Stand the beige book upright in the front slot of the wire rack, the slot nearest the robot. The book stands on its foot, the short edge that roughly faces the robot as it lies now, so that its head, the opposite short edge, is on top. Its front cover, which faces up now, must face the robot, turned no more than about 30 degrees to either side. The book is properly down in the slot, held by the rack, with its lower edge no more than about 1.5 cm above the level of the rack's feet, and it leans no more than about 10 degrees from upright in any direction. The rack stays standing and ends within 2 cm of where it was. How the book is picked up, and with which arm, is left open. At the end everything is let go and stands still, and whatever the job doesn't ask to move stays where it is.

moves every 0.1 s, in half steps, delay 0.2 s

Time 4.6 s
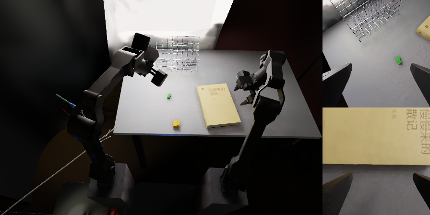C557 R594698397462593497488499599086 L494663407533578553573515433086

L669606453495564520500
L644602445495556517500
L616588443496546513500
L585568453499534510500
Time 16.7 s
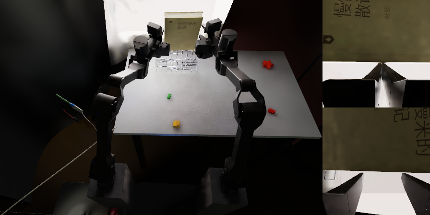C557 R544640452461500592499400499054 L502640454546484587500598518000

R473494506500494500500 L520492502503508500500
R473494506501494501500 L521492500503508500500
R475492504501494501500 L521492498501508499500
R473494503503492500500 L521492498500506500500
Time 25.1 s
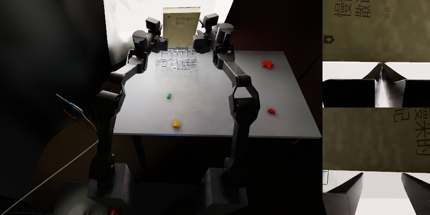C557 R543639460461500592499400500054 L500639462546485588500598517000

R476494494501494499500 L522490488503508500500
R474494493500494500500 L525494487501506501500
R476494494501494501500 L522494488501506501500
R477496493501492501500 L522492488503508500500
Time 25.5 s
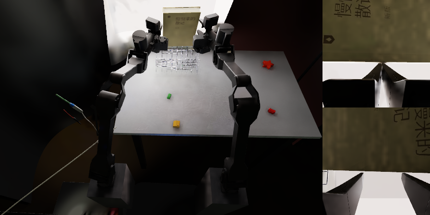C557 R543639460461500592499400500054 L500639462546484587500598518000

R477494493501492499500 L524492489501508499500
R476494494501492499500 L524494489500506500500
R476494494501494501500 L524492489501506501500
R476492494501494501500 L524492489503506500500
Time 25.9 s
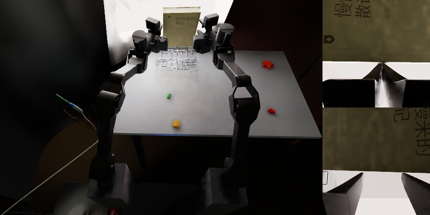C557 R543639460461500592499400500054 L500639462546484587500598517000

R474494493500494500500 L522492488503508500500
R477494493501494499500 L521494489503508500500
R474496493503492500500 L524494489501508501500
R474494493501492501500 L524492489501506501500
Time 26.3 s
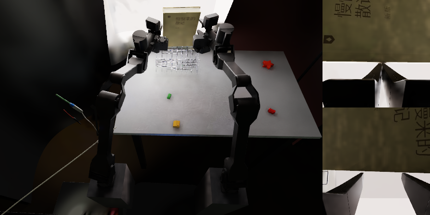C557 R543639460461500592499400500054 L500639462546484588500598517000

R476494494500494500500 L524492489501506499500
R477492493500494500500 L524494489501506499500
R475492491503492500500 L522492488503508500500
R474496493501492501500 L524492489503508500500
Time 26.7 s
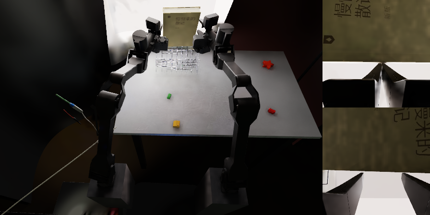C557 R543639460461500592499400500054 L500639462546484588500598517000

R476494494503494500500 L521492489501506501500
R477494493500494500500 L524494489501506501500
R476496494500492500500 L524492489503508500500
R474494493501492501500 L525494487501508499500
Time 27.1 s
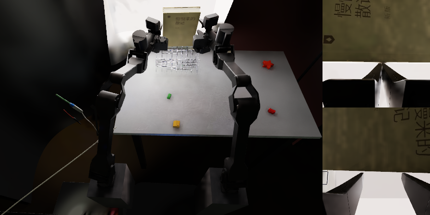C557 R543639460461500592499400499054 L500639462546484588500598517000

R477494493503494500500 L524494489500506500500
R474496493501494499500 L524494489501506501500
R476494494501494499500 L524494489503506500500
R476490494501492501500 L524494489503508500500
